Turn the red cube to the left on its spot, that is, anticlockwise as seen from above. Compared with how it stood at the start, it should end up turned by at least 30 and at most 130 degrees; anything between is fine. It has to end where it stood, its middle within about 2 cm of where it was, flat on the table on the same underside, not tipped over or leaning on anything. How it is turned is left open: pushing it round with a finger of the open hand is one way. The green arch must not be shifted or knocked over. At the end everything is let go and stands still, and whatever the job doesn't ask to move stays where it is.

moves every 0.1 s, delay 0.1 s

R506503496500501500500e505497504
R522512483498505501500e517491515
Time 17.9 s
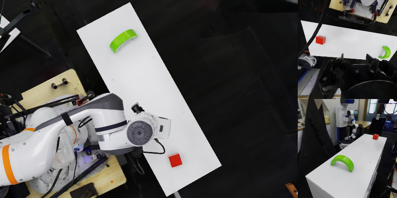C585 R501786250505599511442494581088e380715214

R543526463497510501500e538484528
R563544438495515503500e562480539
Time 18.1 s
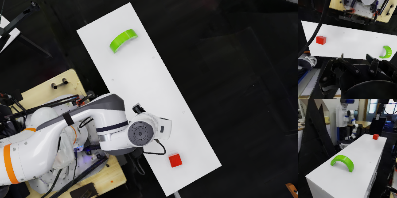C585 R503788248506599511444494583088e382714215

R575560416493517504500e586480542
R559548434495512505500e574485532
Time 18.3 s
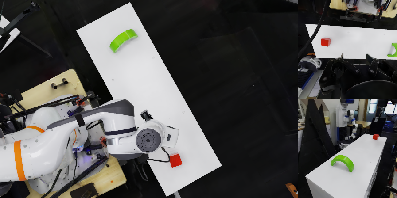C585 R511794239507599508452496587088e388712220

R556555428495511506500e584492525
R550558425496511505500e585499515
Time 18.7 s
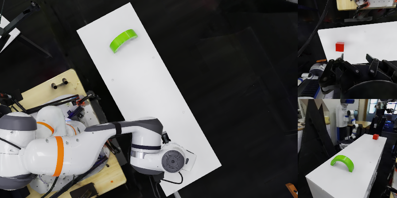C585 R525812216503600501465500594088e409709227

R522529461499504503500e544506500
R515511485
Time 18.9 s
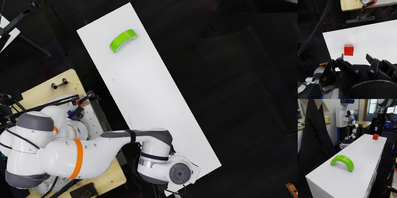C585 R529820205500600500470500595088e418710227

R511499499
R508494502
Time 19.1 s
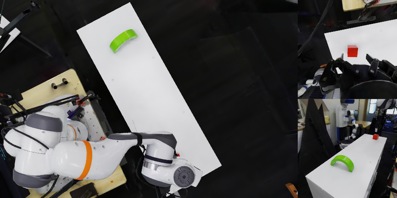C585 R530823202499600499471501596088e422711227

R505494501
R503495501
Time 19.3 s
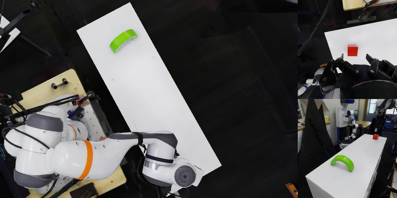C585 R531822203499600499470501596088e423711227

R502497500
hold
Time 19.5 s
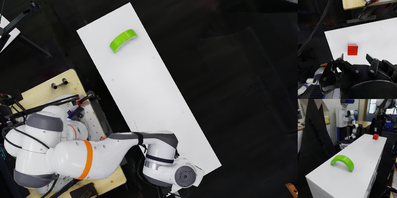C585 R532822203500600499470501596088e423711227

hold
hold
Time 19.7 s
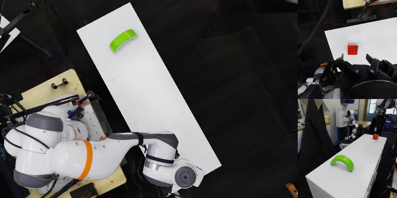C585 R532821203501600500470501595088e423711227

hold
hold
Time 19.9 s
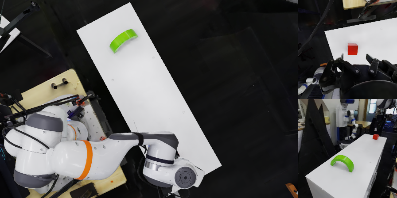C585 R532821203500600500470500595088e423711227

hold
hold
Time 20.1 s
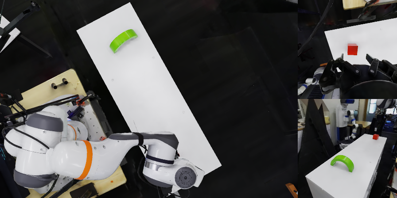C585 R532821203500600500470500595088e423711227

hold
R500513499
R500526498
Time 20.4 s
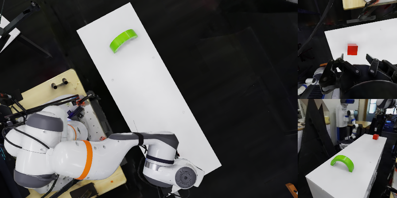C585 R532821203500600500470500595088e423711227

R500537498
R501542498
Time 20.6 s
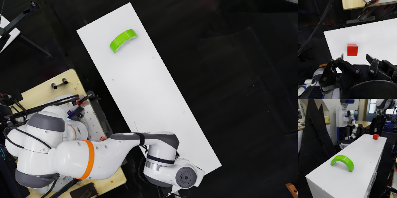C585 R532824203499600500470499595088e425711227

R500536498
R500530499
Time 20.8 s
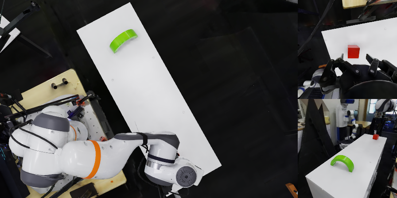C585 R532830203498600500470499595088e428712227

R500524499
R500517499
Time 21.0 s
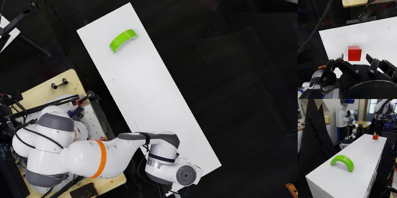C585 R532835202497600500470499595088e431713227

R499513500
R499510500
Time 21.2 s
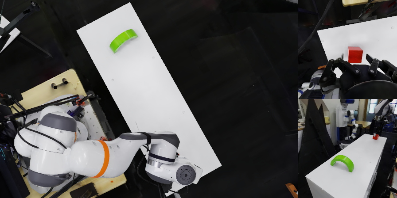C585 R532837202497600500470499595088e432713227

R499506500500500497460
R499503500500500497460
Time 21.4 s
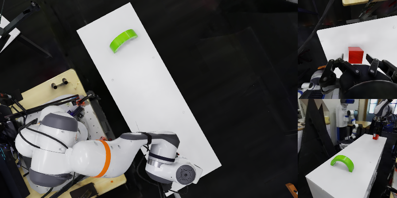C585 R532839202497600500470499595087e433713227

R499501500500500497460
R499500500500500497460
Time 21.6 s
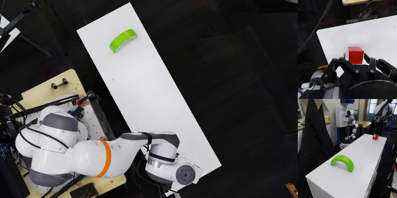C585 R532839202498600500470499595070e433714227

R499499500500500498460
R499499500499500498460
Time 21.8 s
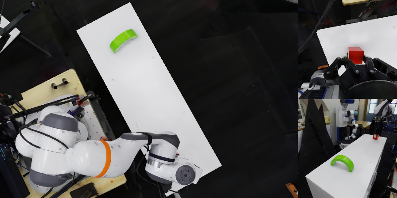C585 R532839202498600501470499595054e433714227

R498498500499500498460
R498497500499500498460
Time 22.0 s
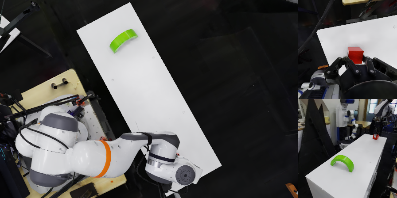C585 R532839202498600501470499595051e433714227

R498494500499500498460
R498490500
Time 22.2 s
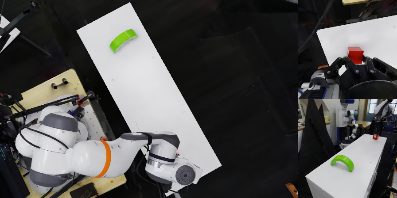C585 R532839202498600501470499595051e433714227

R498489500499492498490
R498487500499484498490
R498488500500468498490
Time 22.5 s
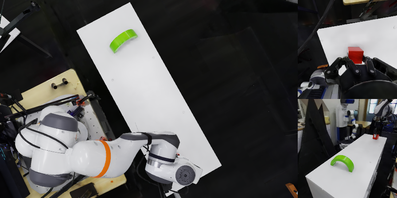C585 R532838202498600501466499594051e433713227

R497490500500456498490
R497492500500448499490
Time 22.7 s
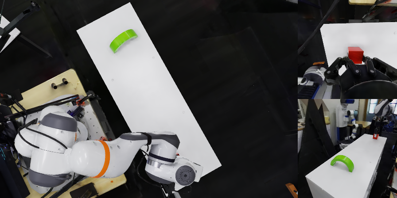C585 R533837202499600500451499587051e432713227

R496493501500445499490
R497493501500443499490
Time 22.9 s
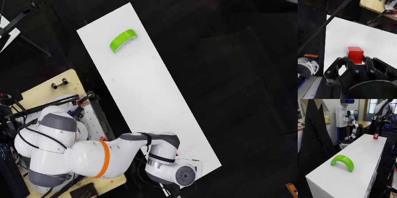C585 R533837202499600500430499571051e432713227

R497493501500442499490
R498493501500459499490
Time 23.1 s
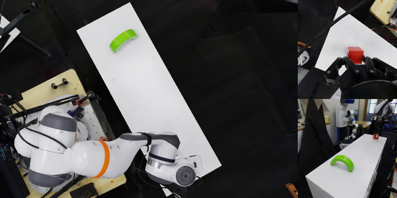C585 R532837202499600500412499547051e432713227

R498493501500477499490
R498494500500490499490
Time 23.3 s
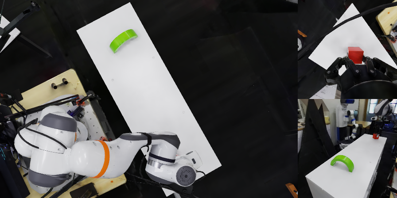C585 R532837202499600500404499528051e432713227

R498494500500495499490
R498494500
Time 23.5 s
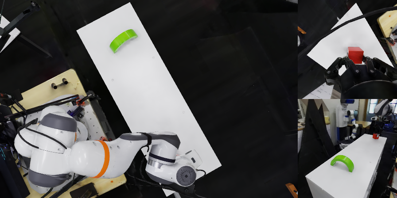C585 R532837202499600500403499523051e432713227

R498494501
R498494501
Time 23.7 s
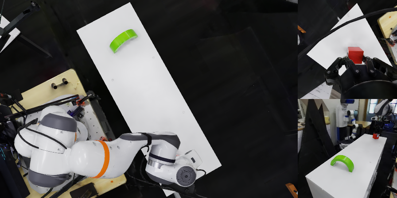C585 R532837202499600500402499521051e432713227

R497495501
R497497500
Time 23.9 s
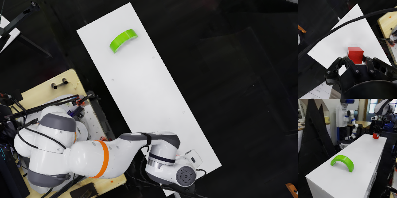C585 R533836202499600500402499521051e432713227

R497499500
R497501500
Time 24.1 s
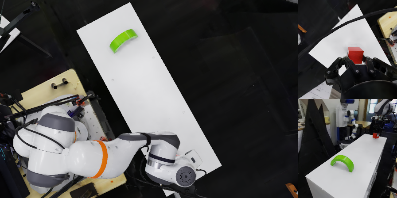C585 R533835202500600501402500521051e431713227

R497502500
R498502500
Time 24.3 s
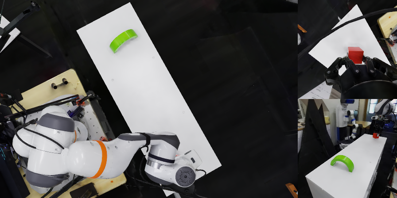C585 R532835202500600501402499521051e431713227

hold
hold
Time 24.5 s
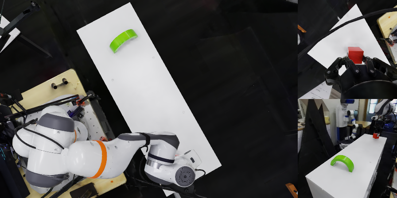C585 R532835202499600501402499521051e430713227

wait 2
R503503499
R504506498
R504508498
R504510498
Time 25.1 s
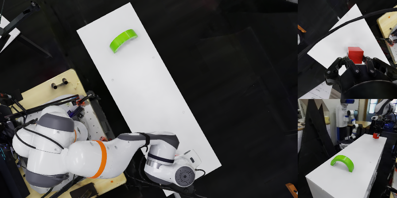C585 R532835202499600501402499521051e430713227

R505510498
R505509498
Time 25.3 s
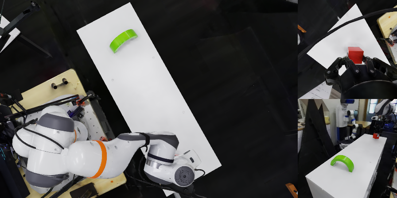C585 R531836202499600501402499521051e430713227

R505508498499500500537
R505507499499500500537
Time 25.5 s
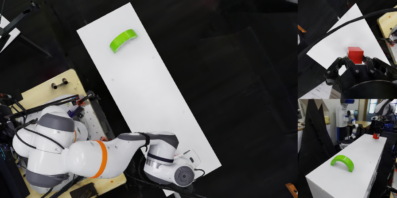C585 R531836202499600501402499521051e431713227

R506502499499500499537
R505498498499500500529
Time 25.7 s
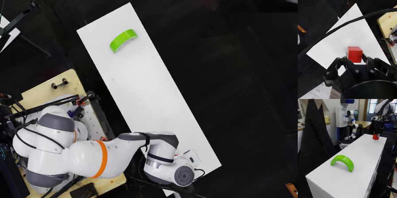C585 R531837203500600501402500521063e431713227

R504480498499501500520
R504462498500501500511
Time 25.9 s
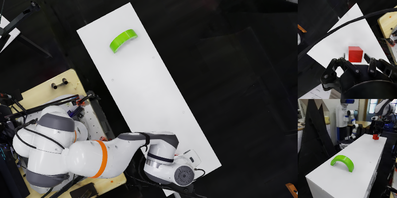C585 R532836202500600500402500521081e430713227

R502446499
R500437499
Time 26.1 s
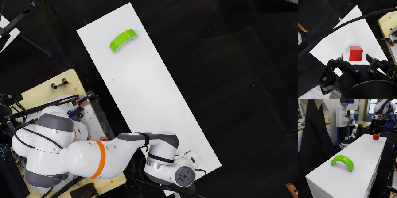C585 R533832202501600500402501520088e429712227

R499453499
R498472499
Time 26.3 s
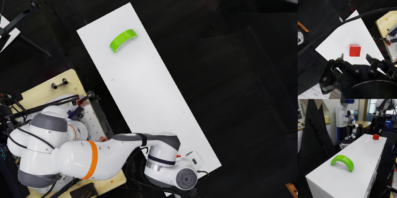C585 R533823202502600501402501520088e425711227

R498490499499502502500
R498500499499502503500
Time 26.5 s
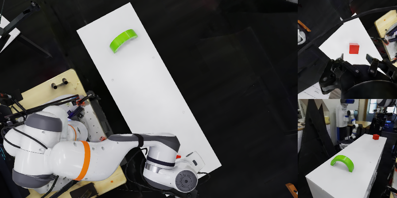C585 R533818202502600501402502519088e422711227

R499502499499503503500
R499502500499503503500
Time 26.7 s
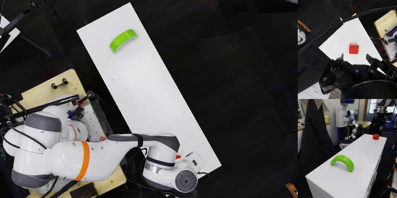C585 R533818202502600501402502519088e422710227

R501502500499502502500
R502501500
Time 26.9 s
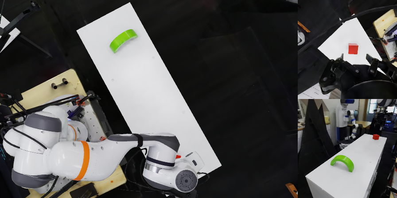C585 R532818202501600500402501521088e422710227

R503501501
R503500501
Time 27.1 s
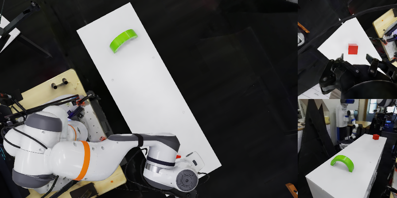C585 R532818202500600500402500521088e422711227

R502500501
hold
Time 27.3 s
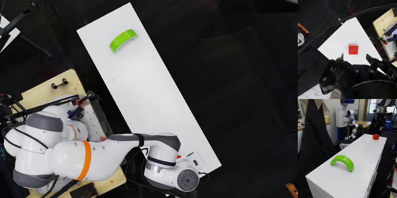C585 R532818202500600500402500521088e423711227

hold
hold
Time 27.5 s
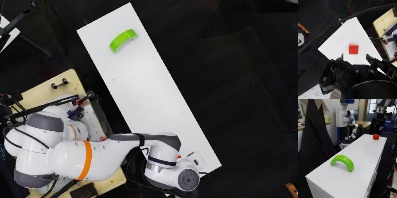C585 R533818202500600500402500521088e423711227

hold
hold
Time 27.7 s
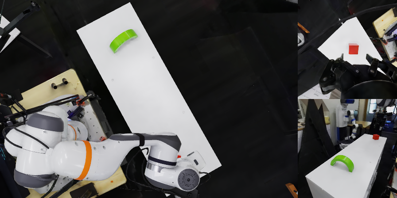C585 R533818202500600500402500521088e423711227

hold
hold
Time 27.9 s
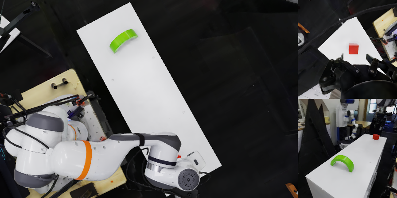C585 R533818202500600500402500521088e423711227

hold
hold
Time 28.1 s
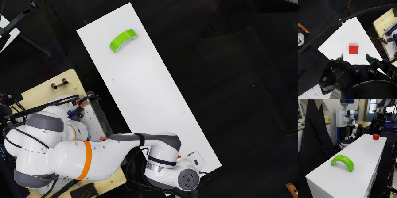C585 R533818202500600500402500521088e423711227

hold
hold
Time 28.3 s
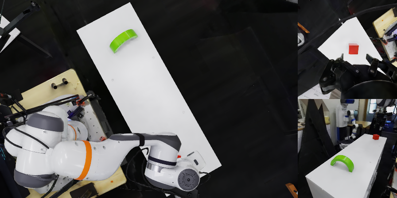C585 R533818202500600500402500521088e423711227

hold
hold
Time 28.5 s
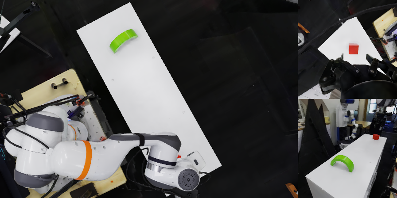C585 R533818202500600500402500521088e423711227

hold
hold
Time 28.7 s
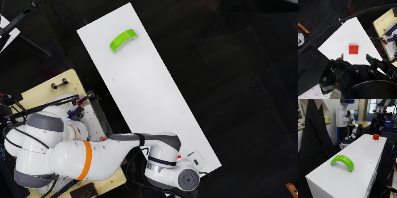C585 R533818202500600500402500521088e423711227

done
